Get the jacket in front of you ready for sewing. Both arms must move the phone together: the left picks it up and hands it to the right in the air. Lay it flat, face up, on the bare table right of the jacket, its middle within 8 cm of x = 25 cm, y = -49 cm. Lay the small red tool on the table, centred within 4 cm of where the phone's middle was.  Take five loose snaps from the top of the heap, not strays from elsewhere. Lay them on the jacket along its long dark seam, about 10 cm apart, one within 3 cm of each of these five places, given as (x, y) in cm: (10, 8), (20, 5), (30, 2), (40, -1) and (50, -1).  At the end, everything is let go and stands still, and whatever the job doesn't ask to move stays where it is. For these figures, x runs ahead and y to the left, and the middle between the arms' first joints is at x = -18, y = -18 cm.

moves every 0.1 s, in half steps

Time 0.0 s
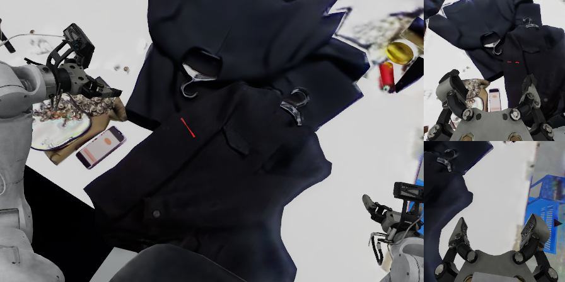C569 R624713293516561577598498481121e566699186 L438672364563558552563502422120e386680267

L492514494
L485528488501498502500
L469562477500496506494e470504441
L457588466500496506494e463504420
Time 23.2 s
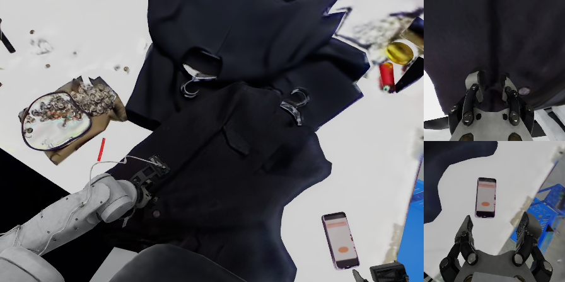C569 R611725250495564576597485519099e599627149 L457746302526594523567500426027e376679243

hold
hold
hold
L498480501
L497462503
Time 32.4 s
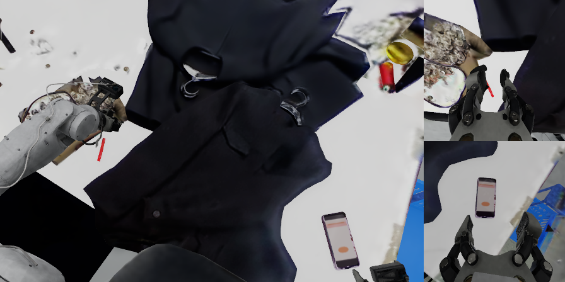C569 R611725250495564576597485519099e599627149 L422733360515590540590505456027e371658271

L382500583506480500500
L385496585506480500500e514516510
L387498584506480500500e523522520
L389502585506480498500
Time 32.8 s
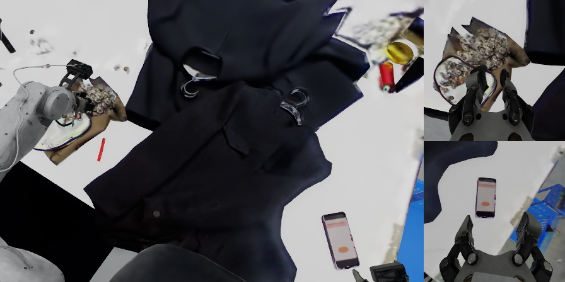C569 R611725250495564576597485519099e599627149 L398733377509589546594508468027e374660274

L389504585506480498500
L411524568506484498500
L434544554503488497500
L468550525499492498500
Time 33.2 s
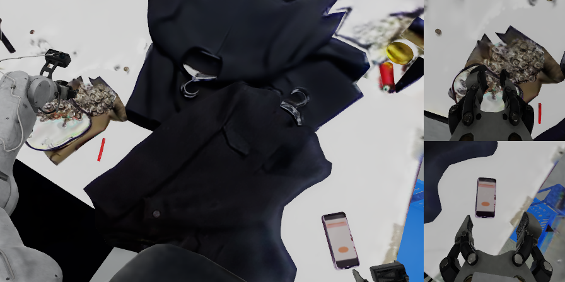C569 R611725250495564576597485519099e599627149 L380739389504587549597508477027e382663282

L491538511501494497500
L503520503
L504510499
L504502501
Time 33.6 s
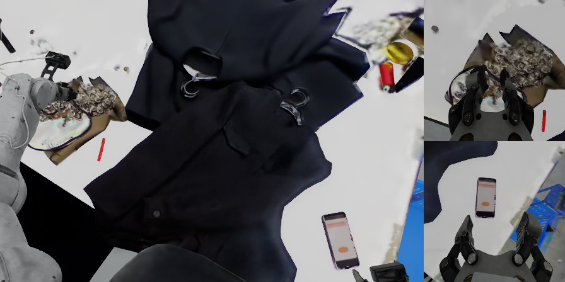C569 R611725250495564576597485519099e599627149 L380742390504587550597508478027e385664284

L506502500
L506502500
L506502500
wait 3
L502514499
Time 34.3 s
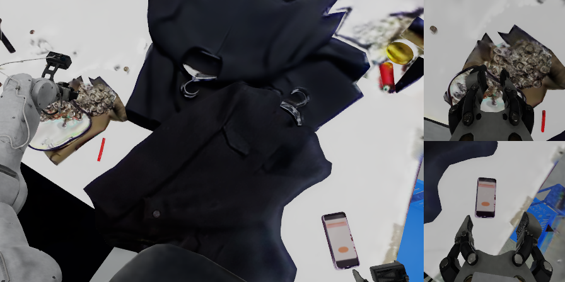C569 R611725250495564576597485519099e599627149 L380743391504587550597508478027e386665284

L502528499
L501534497
L499528498
L500516500498500501473
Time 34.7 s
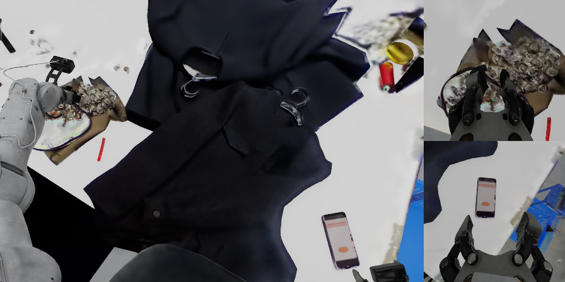C569 R611725250495564576597485519099e599627149 L381748391504587550597508478022e389666285

L500506500498500501473
L499504496498500501484
L499504496500500500484
L499504496500500500484
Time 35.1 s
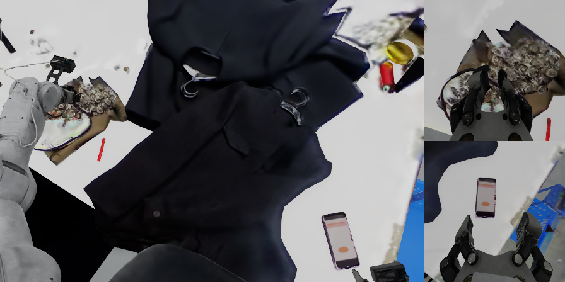C569 R611725250495564576597485519099e599627149 L381748391504587550597508478017e389666286

L497504497
L497504497
L497504497
L497502497
L499502496
L499502496
L499502498
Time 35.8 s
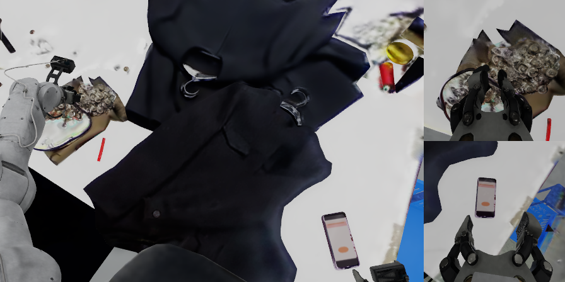C569 R611725250495564576597485519099e599627149 L381748391504586550597508478017e389666286

L497502499
hold
hold
hold
L501482497
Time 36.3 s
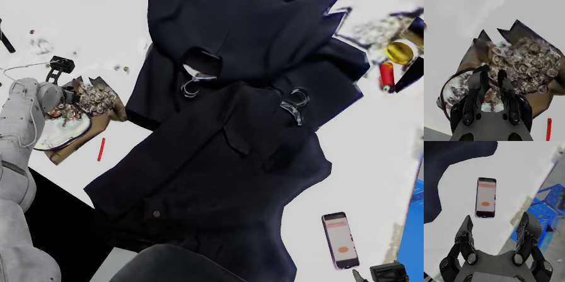C569 R611725250495564576597485519099e599627149 L381748390504587549597508478017e388666285

L501460497
L525424494500504500490
L549396490502506499490
L592422472502512499490
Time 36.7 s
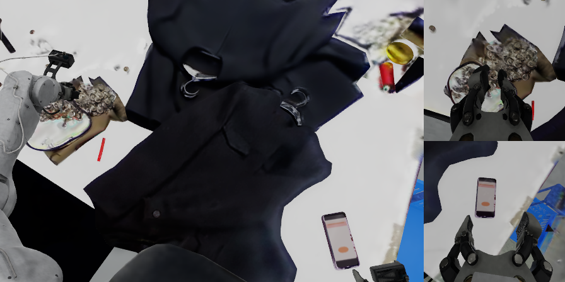C569 R611725250495564576597485519099e599627149 L387735386505588547597507477017e380663280

L620458456500516500490
L637486444496518499490
L638486446496518499490
L640490445497518497490
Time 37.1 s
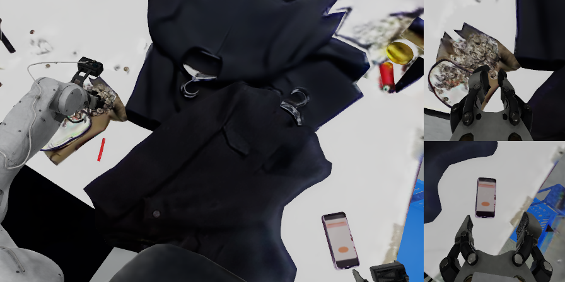C569 R611725250495564576597485519099e599627149 L412732375509590543594507466017e378664276

L642494444497518497490e520532496
L640494445497516499490e530536503
L644490446497516497490
L644488446497516497490
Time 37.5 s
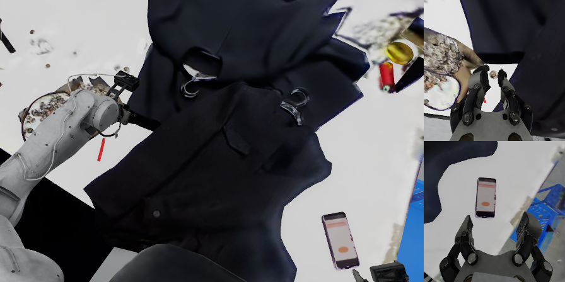C569 R611725250495564576597485519099e599627149 L439733362513592537590505457017e383670277

L643488448497516497490
L643488448497516497490
L643486448499516496490
L642488446499516496490
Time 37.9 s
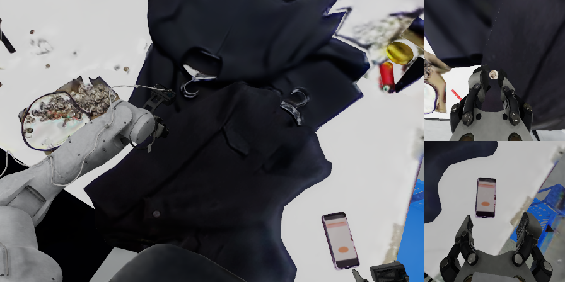C569 R611725250495564576597485519099e599627149 L466733350516593532585503448017e394676281

L642488444497516497490
L633508449497516497490e571512531
L622528455497514497490e570510525
L576550475499510498490
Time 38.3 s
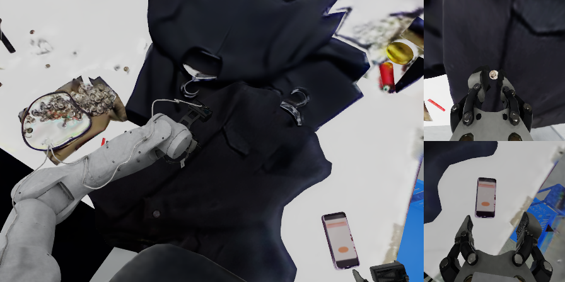C569 R611725250495564576597485519099e599627149 L490738339520594527580500439017e408680285

L543558490
L513546500
L506528500
L504508507502500499514
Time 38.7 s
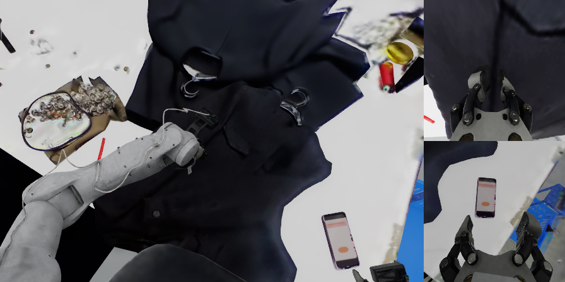C569 R611725250495564576597485519099e599627149 L493747338521594527579500439017e411682284

L502500506502500499511e497490511
L501498504502500499509e496488512
L497498505
L499496504
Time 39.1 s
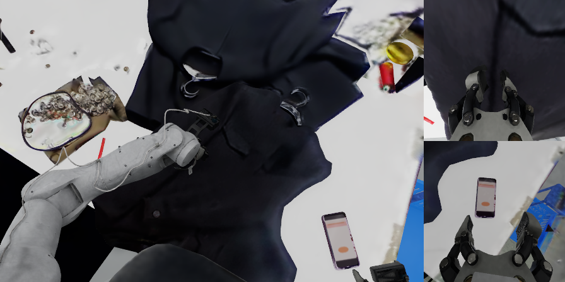C569 R611725250495564576597485519099e599627149 L493747338521594527579500438027e411681285

L500496506
L500496506
L499496504
L501498502
hold
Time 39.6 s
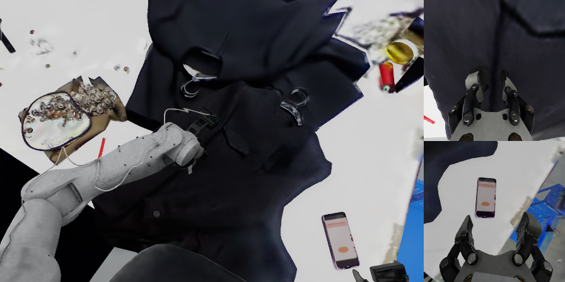C569 R611725250495564576597485519099e599627149 L493747339521594528579501439027e411681285

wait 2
L499478503
L497458503
L469436521502494499500
L439424537504486499500
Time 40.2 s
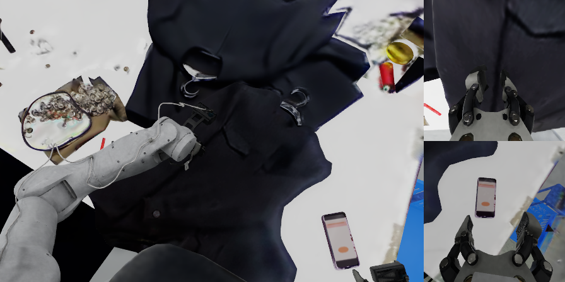C569 R611725250495564576597485519099e599627149 L489738341520594528581501441027e407678286

L403446558506478500500
L384476564506476500500e427460497
L370498564504474501500e429462490
L367498568505474503500
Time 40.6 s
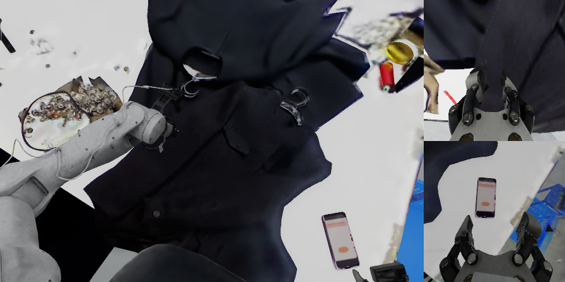C569 R611725250495564576597485519099e599627149 L466733354515593535590502456027e394671285

L368502567505474503500
L370502566504472501500
L368500565504472501500
L367500568505472503500
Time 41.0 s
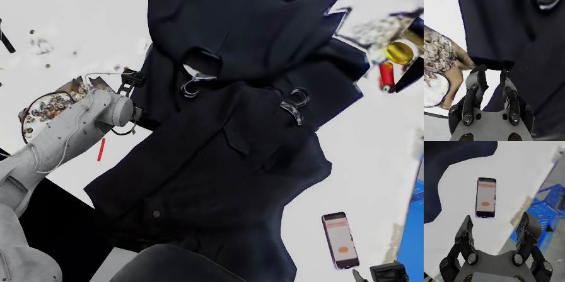C569 R611725250495564576597485519099e599627149 L440733367507591540596504474027e385666283

L368500567505472503500
L370500564504474501500
L368500565504474501500
L368500565505472503500e508502506
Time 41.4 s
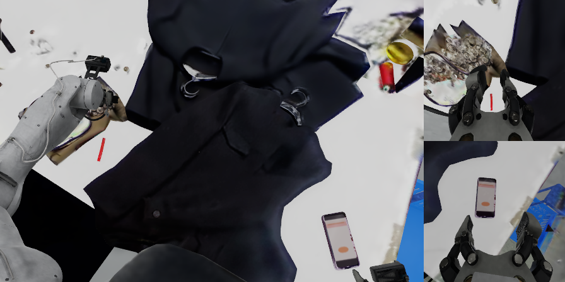C569 R611725250495564576597485519099e599627149 L413733381498590544599506492027e383664282

L371500568504472501500e519506513
L377504566506472498500
L396526556506476498500
L419546542504482499500
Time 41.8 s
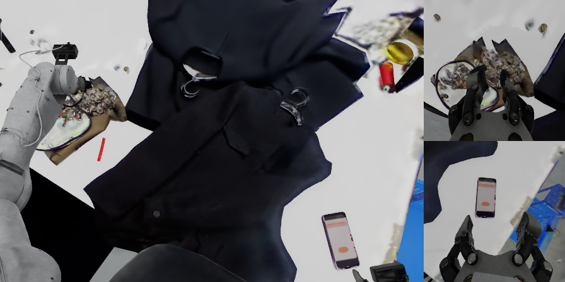C569 R611725250495564576597485519099e599627149 L390736393490588547599506509027e388665286

L460550520500490500500
L485540507
L503522501
L504508499
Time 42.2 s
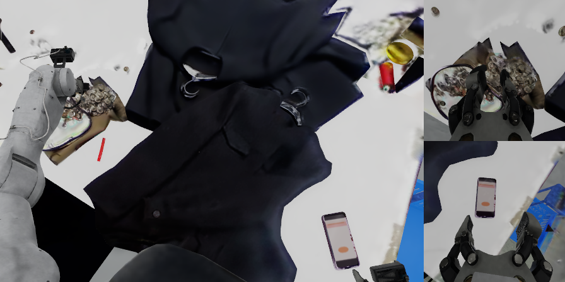C569 R611725250495564576597485519099e599627149 L386742395488588546599507513027e394666290

L504500501
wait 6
L500514500
L502530499
L502534499
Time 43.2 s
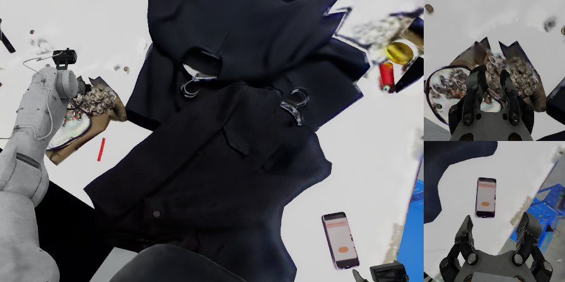C569 R611725250495564576597485519099e599627149 L387746395489588547599506512027e396666290

L500530500
L498516501500500500473
L497506499500500500473
L498506494498500501484
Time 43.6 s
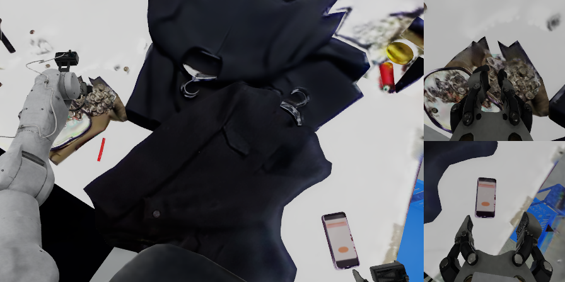C569 R611725250495564576597485519099e599627149 L387748396489588547599506512017e398667291

L498506494498500501484
L498506494498500501484
L498506494
L499504496
L499504496
L499504496
L499504496
L499504496
L499504496
L499504496
L499504496
L499504496
L499504496
L499504496
L499484496
L499464498
L518428498502502499490
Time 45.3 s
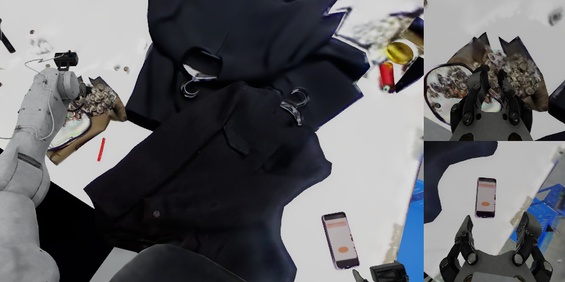C569 R611725250495564576597485519099e599627149 L387745393488589544599507512017e395666290

L542398499504506499490
L584420487502516499490
L616450476501520497490
L635478468499522498490
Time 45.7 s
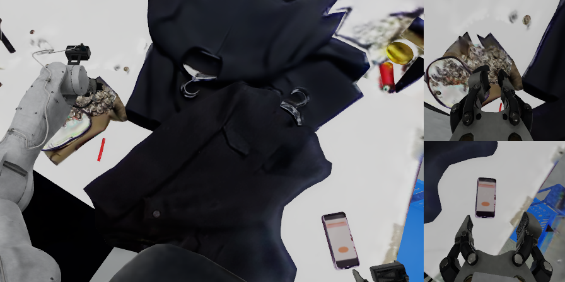C569 R611725250495564576597485519099e599627149 L405733388493590544600506503017e389665286

L635486468497522499490
L641490468497524499490
L642488470499524498490
L641488468499522498490e539524508
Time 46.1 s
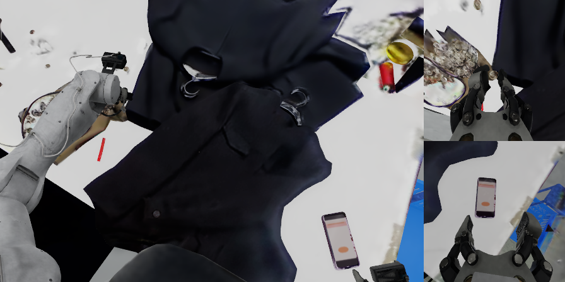C569 R611725250495564576597485519099e599627149 L431733380500591541599506487017e393669287

L641488468499522496490e546524510
L643488467498522494490
L639488468499522496490
L641488468499522498490
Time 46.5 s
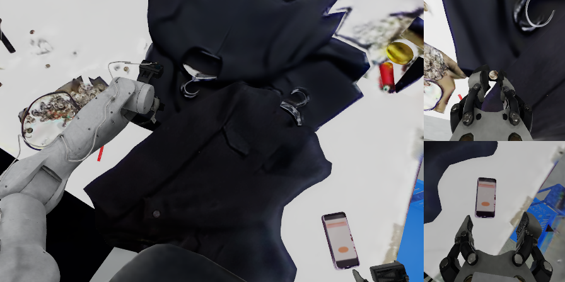C569 R611725250495564576597485519099e599627149 L459733372507593537596504472017e403673289

L641486468499522498490
L641486468499522496490
L639488468499522496490
L639490468499522496490
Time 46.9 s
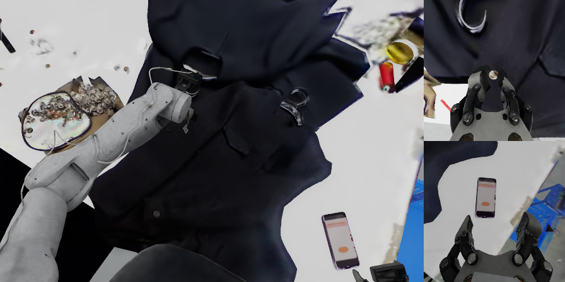C569 R611725250495564576597485519099e599627149 L486733364513594533590502457017e418674293

L639490468499522496490
L623514472499518498490e582490511
L608538477499516498490e581492503
L561556488500510500490
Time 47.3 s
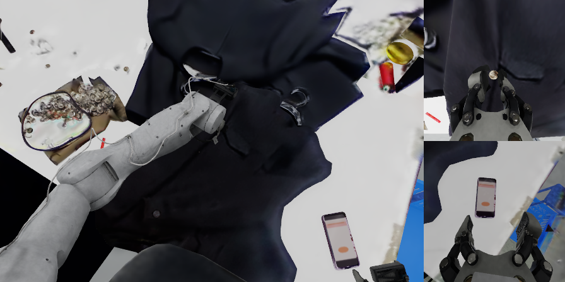C569 R611725250495564576597485519099e599627149 L509739357518594529584500446017e434674294

L529558499
L506542504
L503526503
L504506507501500497514
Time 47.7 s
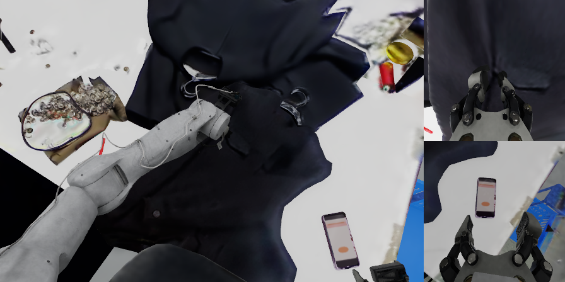C569 R611725250495564576597485519099e599627149 L512747357519594529584500446017e438675292

L502502506502500499511
L499500503502500499509
L497500503
L497500503
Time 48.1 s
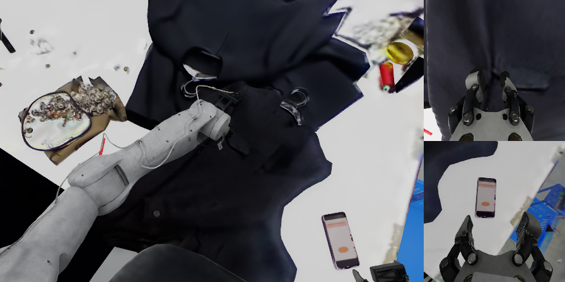C569 R611725250495564576597485519099e599627149 L512747357519594529584500445026e438676292

L497500505
L497498505
L497498503
L497498503
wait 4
L499480503
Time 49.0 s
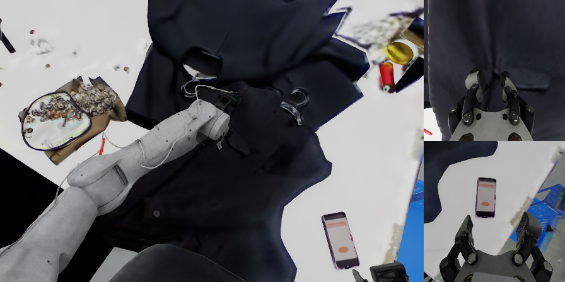C569 R611725250495564576597485519099e599627149 L511747357519594529584500446027e437675292

L496460501
L470432510500496500500
L446412520499494498500
L406436535501490497500
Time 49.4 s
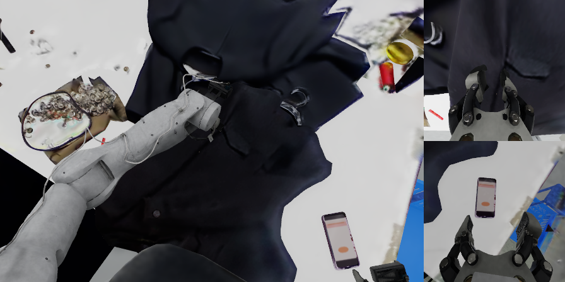C569 R611725250495564576597485519099e599627149 L501736360517594529586500449027e428673294

L383466541501488497500
L365492537500488500500
L367494536499488498500
L367496538499488498500
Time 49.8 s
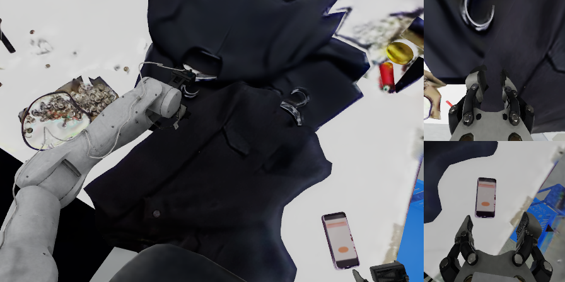C569 R611725250495564576597485519099e599627149 L474734367514594530590500457027e410671293

L366494540500486500500
L365494539500486500500e431472489
L365496539500486500500e437470489
L360496540501486502500
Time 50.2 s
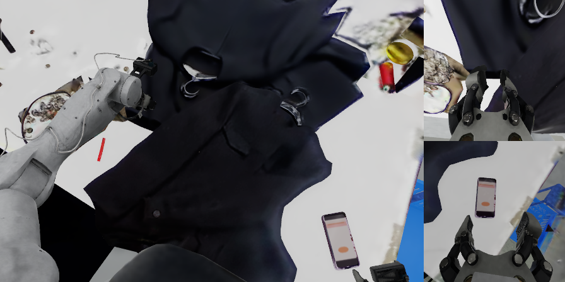C569 R611725250495564576597485519099e599627149 L446734375511595530594500466027e397667291

L365496539500488500500
L364498541499486498500
L364500541497486499500
L389524533498488501500
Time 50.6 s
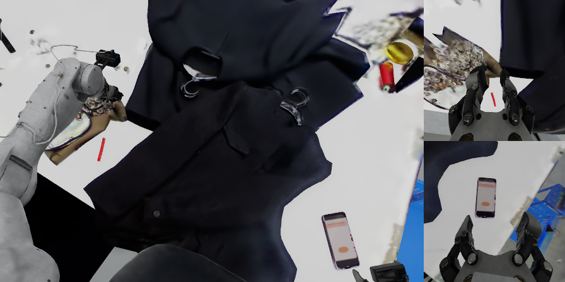C569 R611725250495564576597485519099e599627149 L418735382508595530597500474027e391663290

L415544528502490499500
L460546513
L489538504
L509518503
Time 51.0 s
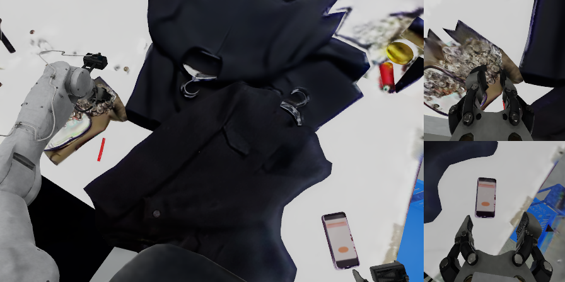C569 R611725250495564576597485519099e599627149 L409743385506595531598501478027e392664290

L511504503
L512496504
L511496503
L509496503
L509496503
L508498504
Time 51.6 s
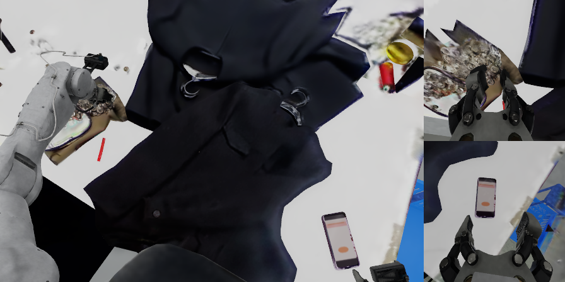C569 R611725250495564576597485519099e599627149 L410743385507595531597500477027e393664290

L507498502
hold
hold
hold
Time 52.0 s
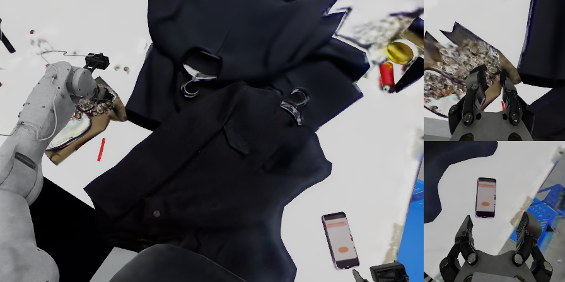C569 R611725250495564576597485519099e599627149 L410743385507595531597500477027e393664291

hold
L498514501
L498526501
L499530498
L499526498
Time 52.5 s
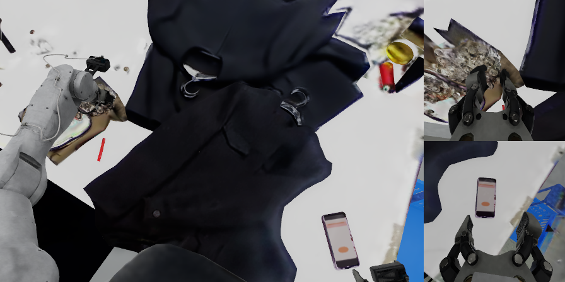C569 R611725250495564576597485519099e599627149 L410747385507595531597500478027e395665291

L500516500498500501473
L500506500498500501473
L502502499500500500484
L501502497500500500484
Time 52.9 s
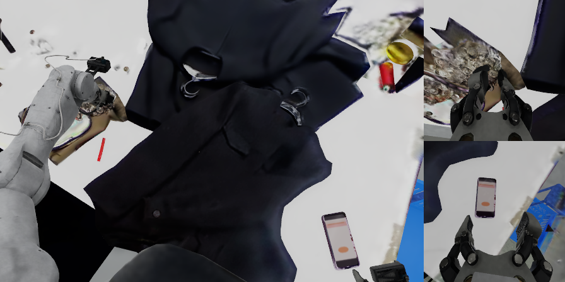C569 R611725250495564576597485519099e599627149 L410749385507595531598500478017e396665291

L499502498500500500484
hold
hold
L499484498
L499466498
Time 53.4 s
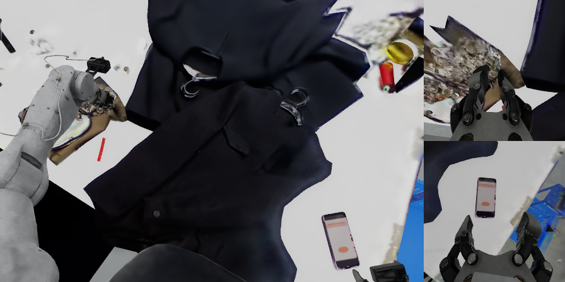C569 R611725250495564576597485519099e599627149 L410747385507595530598500478017e395665291

L522430503503504501490
L543406503506506500490
L587426501513512500490
L615458497515516501490
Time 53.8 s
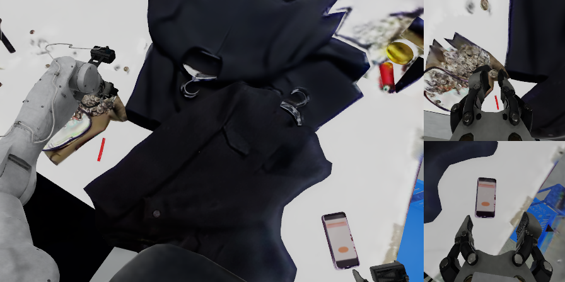C569 R611725250495564576597485519099e599627149 L421733385508593535596502474017e391663290

L638486490513520500490
L642494491515520499490
L643496492517518501490
L645496494517518501490
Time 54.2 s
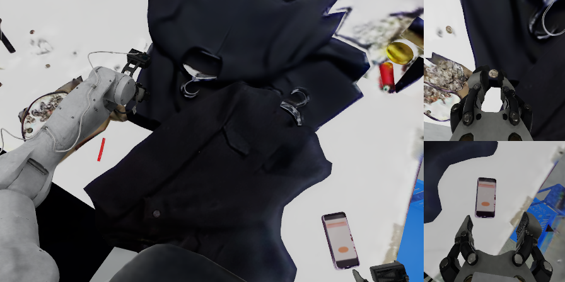C569 R611725250495564576597485519099e599627149 L448732383511589543592507462017e398667291

L645496492515520499490e565532510
L645494492515520499490e570530508
L645494492515518499490
L644494494516518499490
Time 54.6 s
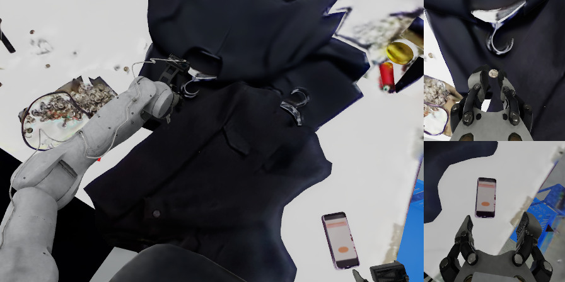C569 R611725250495564576597485519099e599627149 L476732382517584551586512451017e412673293

L643496492516518499490
L641496493515518501490
L641496493515518501490
L641494493515518501490
